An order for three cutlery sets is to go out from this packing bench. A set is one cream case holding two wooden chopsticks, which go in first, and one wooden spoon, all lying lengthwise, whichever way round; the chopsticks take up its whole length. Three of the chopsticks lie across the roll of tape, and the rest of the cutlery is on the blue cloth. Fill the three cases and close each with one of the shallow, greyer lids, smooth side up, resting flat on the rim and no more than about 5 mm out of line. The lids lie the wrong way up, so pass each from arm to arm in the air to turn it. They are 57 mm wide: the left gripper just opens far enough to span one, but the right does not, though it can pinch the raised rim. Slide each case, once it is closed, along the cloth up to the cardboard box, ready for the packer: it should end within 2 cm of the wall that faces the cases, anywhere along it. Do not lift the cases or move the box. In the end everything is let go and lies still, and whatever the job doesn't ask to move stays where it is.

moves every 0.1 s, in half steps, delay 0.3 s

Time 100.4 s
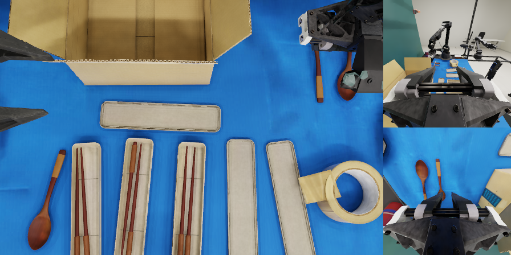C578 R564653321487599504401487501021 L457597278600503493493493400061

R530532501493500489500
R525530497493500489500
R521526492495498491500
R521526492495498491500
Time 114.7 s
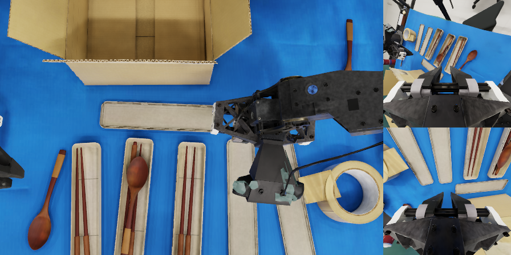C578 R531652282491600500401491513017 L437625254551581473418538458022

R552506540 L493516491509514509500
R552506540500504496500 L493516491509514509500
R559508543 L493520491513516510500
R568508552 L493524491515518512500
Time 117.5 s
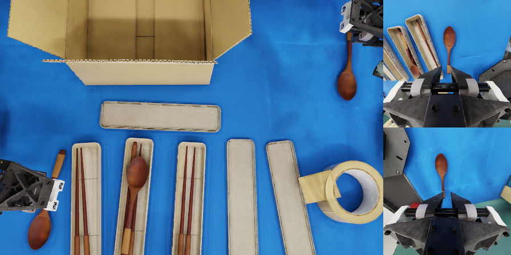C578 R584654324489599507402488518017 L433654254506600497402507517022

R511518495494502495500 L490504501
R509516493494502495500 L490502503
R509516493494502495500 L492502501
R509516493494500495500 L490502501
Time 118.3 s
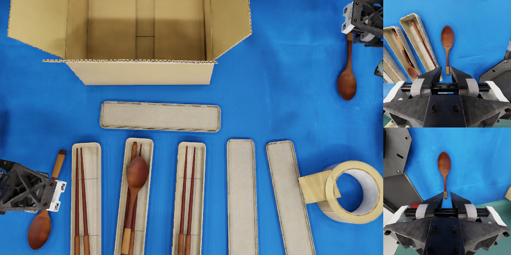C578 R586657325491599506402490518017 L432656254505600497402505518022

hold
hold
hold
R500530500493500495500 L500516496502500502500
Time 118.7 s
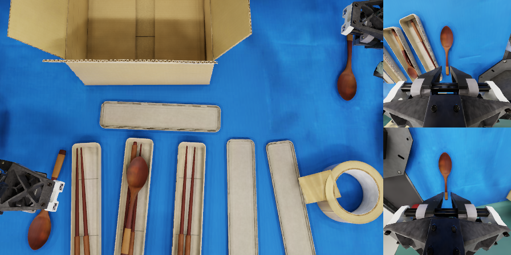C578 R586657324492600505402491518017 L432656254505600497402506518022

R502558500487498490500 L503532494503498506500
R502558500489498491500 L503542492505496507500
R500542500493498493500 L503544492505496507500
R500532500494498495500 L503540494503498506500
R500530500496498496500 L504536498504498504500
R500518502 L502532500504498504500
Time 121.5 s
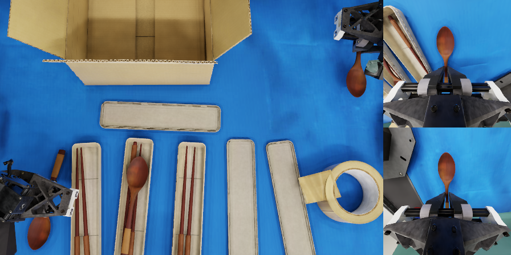C578 R586660323499600496402500518006 L432668252497600502401497517006

R451486468502498502495 L529454497498488496496
R442492463 L555464496496478496496
R429494452502496504495 L571466496496470496496
R426496447 L569490498496470496496
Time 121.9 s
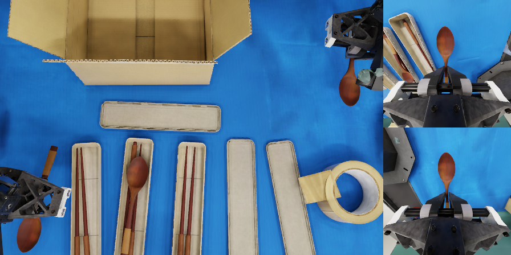C578 R579656317500600496402500518006 L433658252497600502401497516006

R426496447 L565512497496472496496
R428498445500498502495 L563526497496474496496
R448498464 L544516499498484496496
R448498464 L524504499498492496496
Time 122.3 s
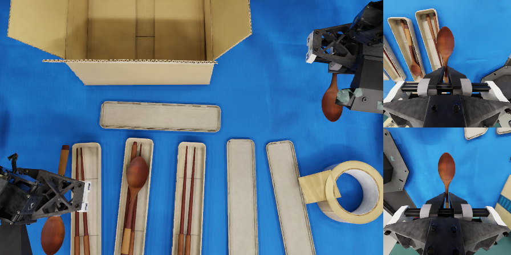C578 R568655308499600497401499516006 L443656251499600501400499499006

R438496461500500502495 L512496499
R428496447 L510494499
R448496462 L508494499
R448496462 L508494499
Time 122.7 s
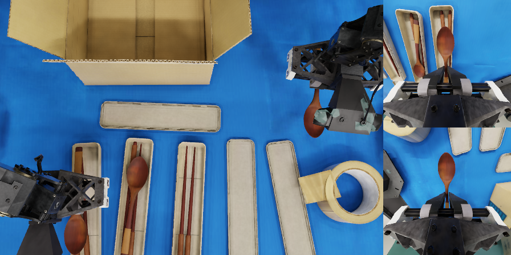C578 R559655301499600497401499515006 L448659251499600500400499493006

R441498457500500502495 L506496501
R430498446 L504496500
R448496460 L504496498
R448496460500498504495
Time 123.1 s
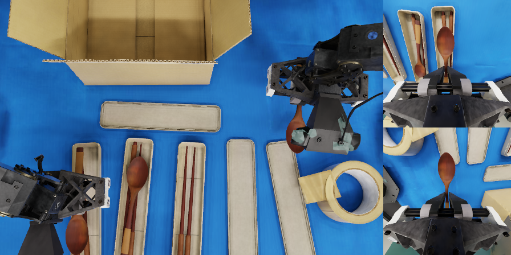C578 R551655294499600497401499515006 L449659251500600500400500493006

R439496455
R428496441500498502495
R448494458
R448492460500498504495
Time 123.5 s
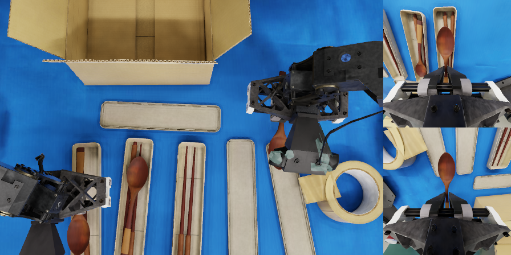C578 R542655287499600497401499513006 L449659251500600500400500492006

R439494455
R428494441
R427494435500498504495
R427492437
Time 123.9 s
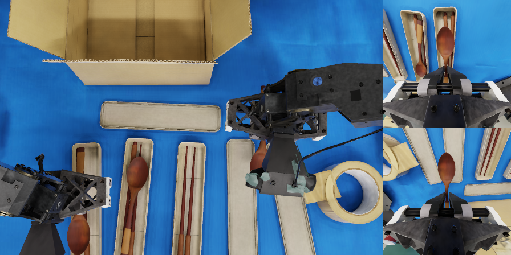C578 R534656280499600497401499512006 L449659251501600500400501492006

R425490437500498504495
R448492458
R446490458
R441490453500498504495
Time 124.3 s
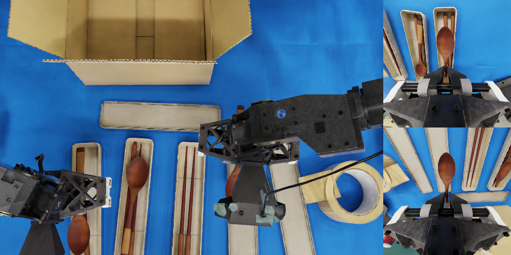C578 R522656270499600497401499511006 L449658251501600499400501492006

R436488446
R449488454499498506495
R458496463499500506495
R463502472
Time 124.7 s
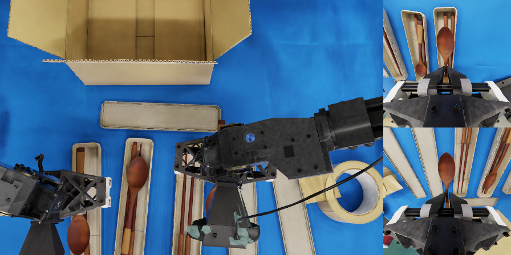C578 R514656263499600497400500509006 L449658251501600499400501492006

R467506476
R470502476
R472498477
R476496479
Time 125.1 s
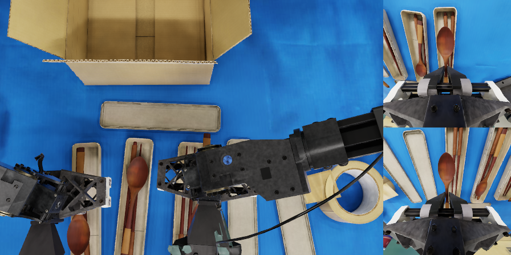C578 R509658259499600497400500509006 L449658251501600499400501492006

R478496481
R480494482
R476492481499500506495
R480492484499498506495
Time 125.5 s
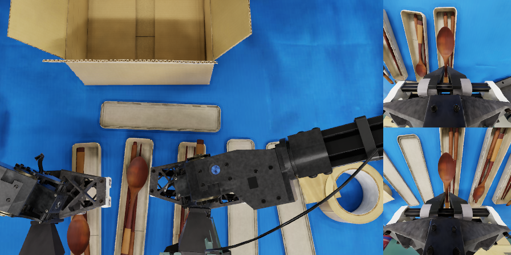C578 R507661257499600497400500509006 L449658251501600499400501492006

R485488486
R487484488499500506495
R487486488499500506495
R487484490499500506495
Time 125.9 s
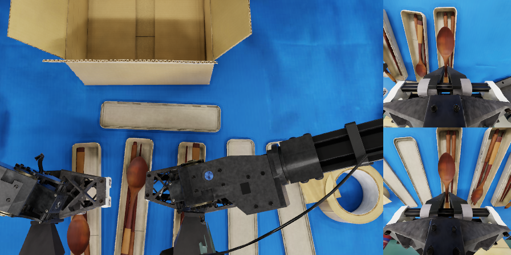C578 R506662256499600497400500508006 L449658251501600499400501492006

R489486491
R491488491
R493490495
R496494498
hold
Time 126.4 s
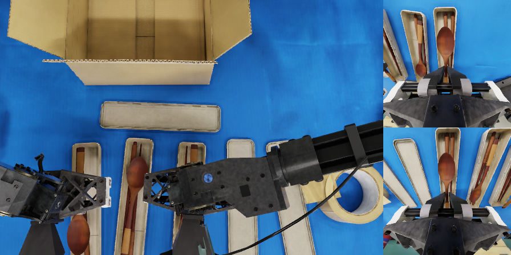C578 R504661255498600497400498508006 L449658251501600499400501492006

R498496500
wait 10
R500514502 L502514502500498502496
R496528502 L502528500502500504496
R500536502 L504536502
R504544504501500494495 L502534502502500504496
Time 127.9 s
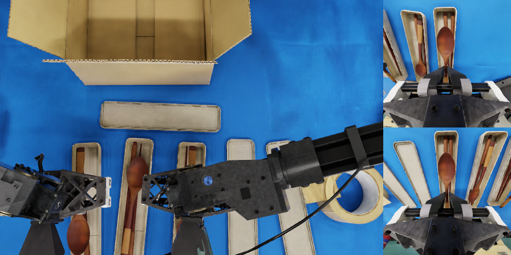C578 R504660254497600497400497508006 L449659251501600499400501492006

R507548505501500490495 L500532504504498504496
R510546503501500490495 L498532504503498506496
R506534503 L500522504
R504522502 L500512502
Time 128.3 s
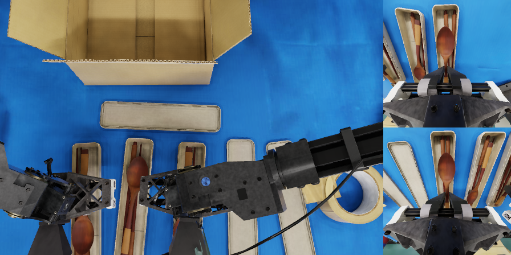C578 R503664254496600497400497508006 L450664250499600500400499492006

R504516502 L502506502
R502514504 L500506502
R504516504500500498514 L500504502500500500514
R504512504500500498512 L500504502500500500513
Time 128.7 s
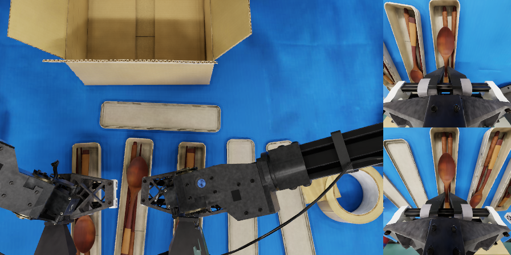C578 R503666254498600497400498508006 L450666250497600501400497492006

R504508504500500498509 L500504504500500502510
R504506504
R502504502
R504504502
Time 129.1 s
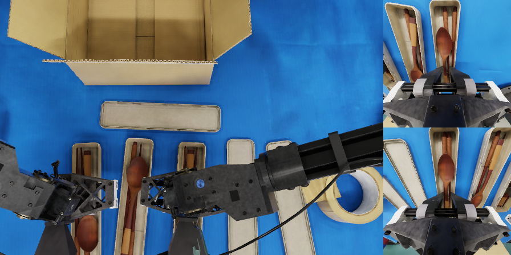C578 R503668254498600497400499508016 L450666250497600501400497492017

hold
hold
R500470502500500504500 L502472500499500494500
R500442500499500506500 L502444496495500489500
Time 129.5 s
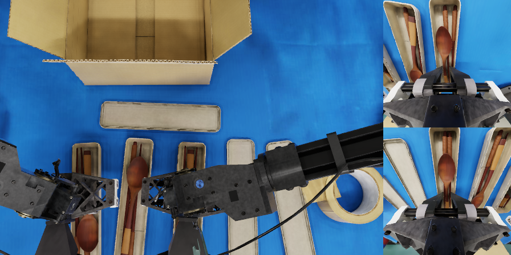C578 R503668254499600497400499508016 L450666251497600501400497492017

R499418508499510510500 L498414498492496485540
R500408518499520510500 L492402497490492483540
R505432531499534508500 L486408502486482478530
R509460541499544506500 L477422503483476474511
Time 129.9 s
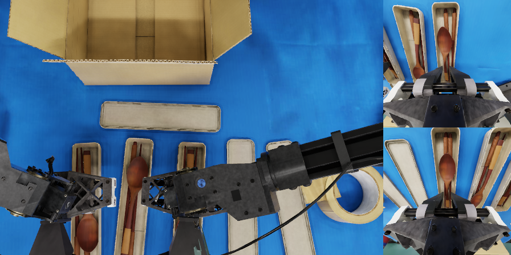C578 R504663254498600497400498509016 L450659251501600499400501491031

R509478545499546506500 L473432505481472474500
R509480543499546506500 L475438507479472473500
R507482541501546506500 L479440512479472475500
R506480539501548508500 L480442514479472475500
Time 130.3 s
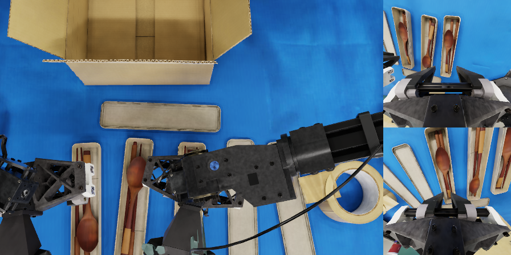C578 R505656260495600497405496532016 L447644251516598491404514476060

R498484536499546506500 L484444514478470477500
R490484531499546506500 L488444519476470477500
R483486528499548506500 L494446521476470479500
R477488524501546508500 L495446524476468479500
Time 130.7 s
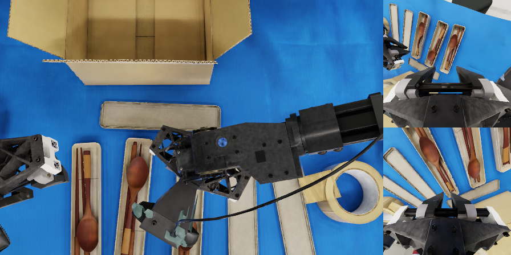C578 R506656265493600500419494558016 L443633253534593482413523457060

R472490519501546508500 L497450524476468481500
R468494518501546506500 L499450522476470479500
R467496520501546506500 L503452525474470481500
R469496523501546506500 L503450525474470481500
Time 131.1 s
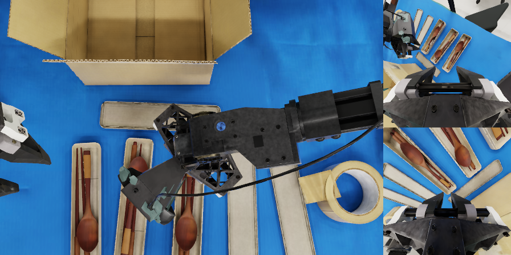C578 R504655269491600502439492579016 L442623256549584477426526438060

R469496523499546506500 L507454525474468481500
R469494523499548506500 L509454523474470481500
R467496522501548506500 L511456523474472479500
R465500524501546506500 L513456526472470479500
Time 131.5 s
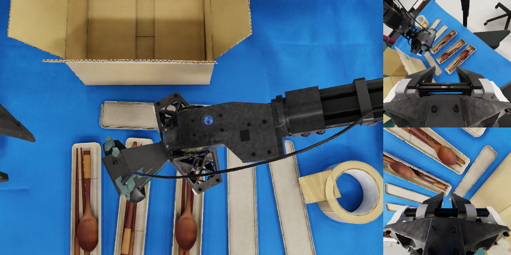C578 R500656271490599505464492593016 L442613261564573475443523421060

R461512528501544506500 L515458526474472479500
R458518533501542506500 L516464522476476481500
R465514528501532506500 L514478516483484488500
R476502517502516504500 L514478516483484488500
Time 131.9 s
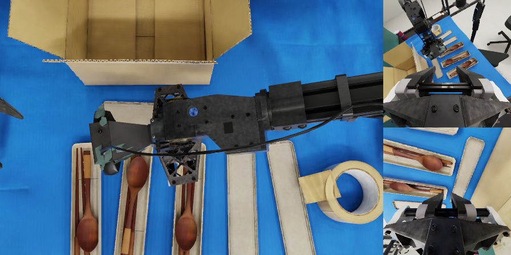C578 R495658274491599508492491599016 L444605265577559476460516409060

R485494506502506504500 L516480516481484488500
R488490501 L517478514483484486500
R490490499 L513488510489490491500
R490490499 L511492505491494493500
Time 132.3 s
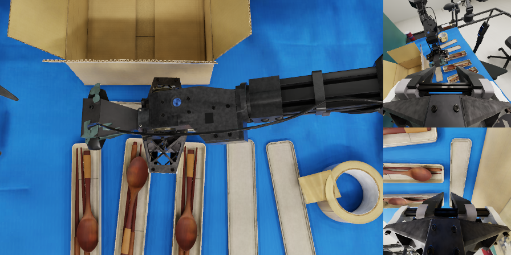C578 R492661278492599509506491599016 L445599267585549478471508405060

R490490499 L511494505491494493500
R492494499 L513492510491492493500
R494494499 L513490508489492493500
R496496498 L513492508489490493500
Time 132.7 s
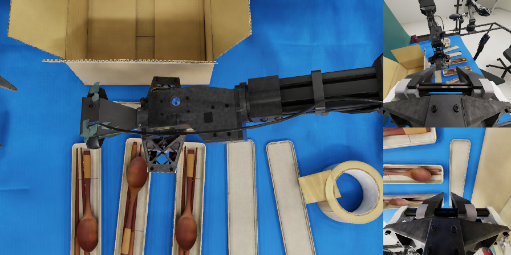C578 R491660278491599510506491599016 L447596269589542480477502403060

R498498496 L513494506491492493500
L510498501
L506502497
L506506497
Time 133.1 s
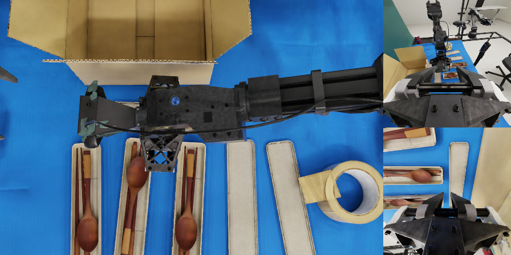C578 R490660278490599510507491599016 L448594271592536483483497402060

L507506495
L504506496
L504506496
L504506496
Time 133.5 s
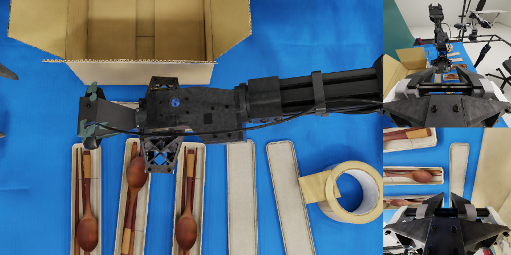C578 R490660278490599510507491599016 L449594271592535483483497401060

L504504496
L502502496
hold
hold
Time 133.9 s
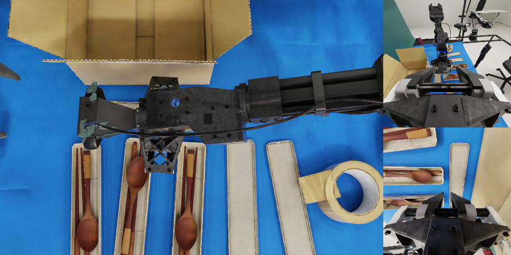C578 R490660278490599510507491599016 L449594271592535483483497401060

hold
hold
hold
hold
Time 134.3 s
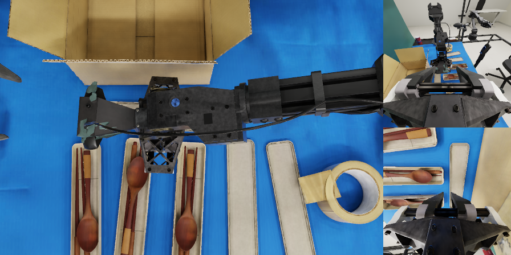C578 R490660278490599510507491599016 L449594271592535483483497402060

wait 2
R505510507500500496500
R509522513499500492500
R512532516499500490500
R512540521499500490500
R510542521501500492500
R506544519501502492500
R506548515499502492500
R505546513499500494500
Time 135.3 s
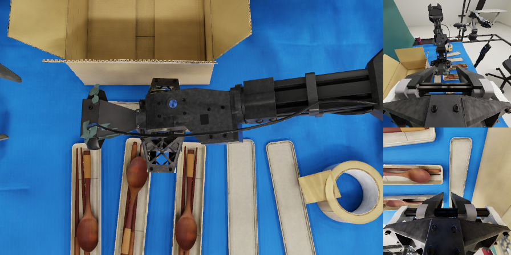C578 R491664279494599510506490599016 L449594271592535483483497402060

R501530512
R501518512
R501510510
R501508508
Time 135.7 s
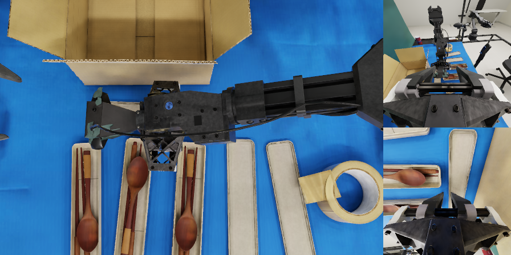C578 R492670280497599510506490599016 L449594271592535483483497402060

R503512508500500498483
R501506508500502498484
R501504506500500500495
R502504504
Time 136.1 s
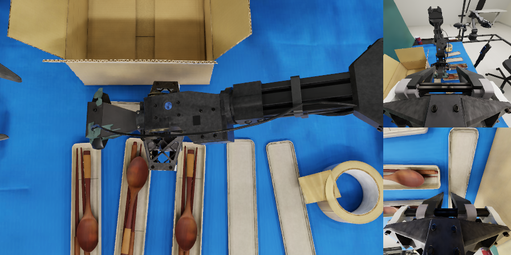C578 R492671280497599510506490599006 L449594271592535483483497402060

R502504504
R502504504
R502504502
R502504504
R503474494
R504446484
R503420474
R494424479
R492416463498498514499
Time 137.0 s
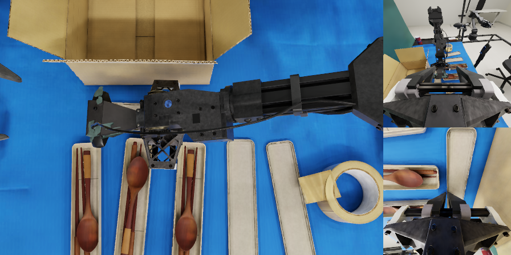C578 R493670281500600510506490599002 L449594271592535483483497402060

R498408449498498520499
R502408446496498520499
R512412451493494529499
R516410462491494539499
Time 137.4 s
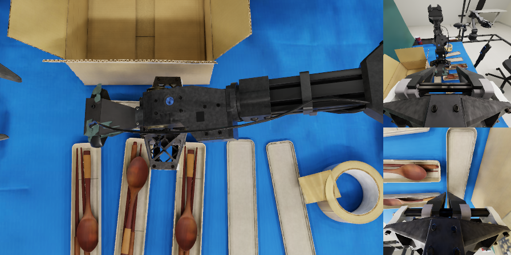C578 R494661278497600510506491599002 L449594271592535483483497402060

R522404470489492545499
R523402472489492547499
R527402475491492547499
R529406477493492545499
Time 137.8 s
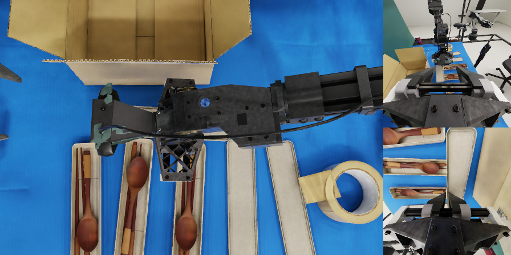C578 R497648273478597505505496600002 L449594271592535483483497402060

R520432480494494532499
R520434482496494532499
R524428483496494536499
R518438482499494530499
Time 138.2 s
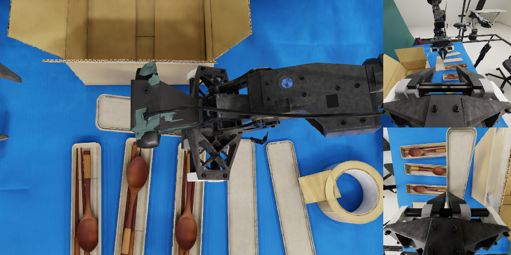C578 R501634271455589499502501600002 L449594271592535483483497402060

R520434484498496532499
R524432485498496536499
R520442486499496528499
R517442488499496530499 L506498503
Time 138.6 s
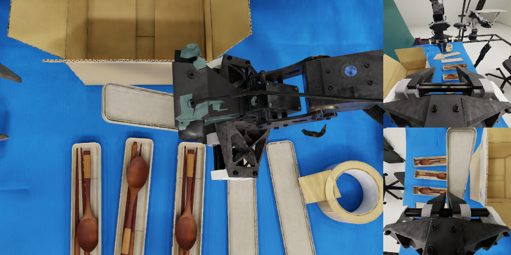C578 R504625271440580498500503600002 L449594271592535483483497402060

R521438490498496536499 L511494505500498498500
R521426492497496544499 L520488514499494494500
R519424496499498546499 L528480517499492490500
R512434499497500546499 L539472525500488486500
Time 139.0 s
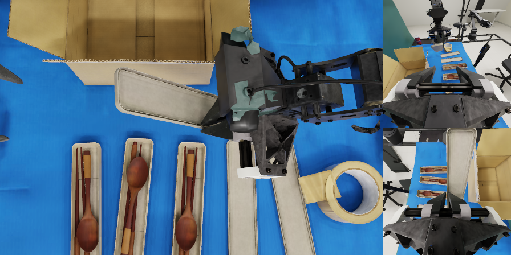C578 R508615271425567497498503600002 L450595271592536482482496402060

R510438503497500546499 L547464528500488484500
R503448506499502544499 L559460529500488480500
R499452512499502544499 L567460532498488480500
R490462513499502542499 L573460527499490478500
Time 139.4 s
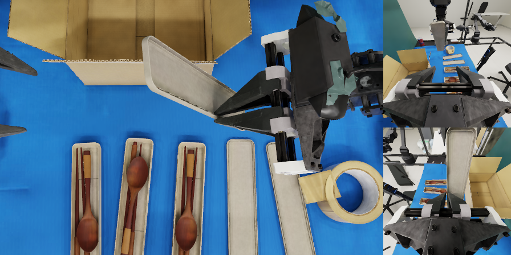C578 R511603271410543496496503600002 L456593273594531487487497401060

R484468514499504542499 L577462527499490478500
R487482509499502530499 L556466521500492482500
R481496508497502526499 L556468519502494482500
R475504511499504526499 L565468515502494480500
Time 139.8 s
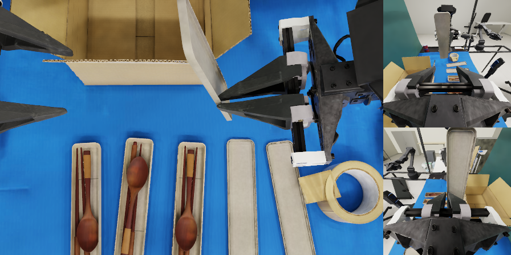C578 R509595274401517498498501600002 L469590277597521492493496400060

R475504511497504526499 L567470516500496480500
R483508504498502514499 L557470513500496482500
R490512501 L547472511502496484500
R494512495 L538474506502498486500
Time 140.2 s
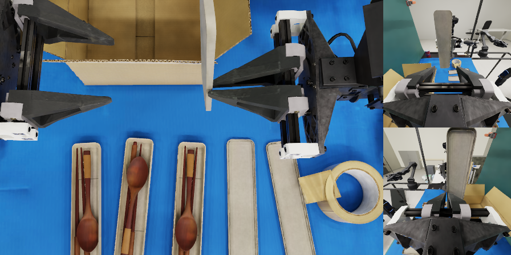C578 R506593276400499500500501600002 L480589279599514495495497400060

R496514498 L530472505502498486500
R496512496 L523474507501498488500
R496512496 L519472506501498488500
R496510496 L515474506501500490500
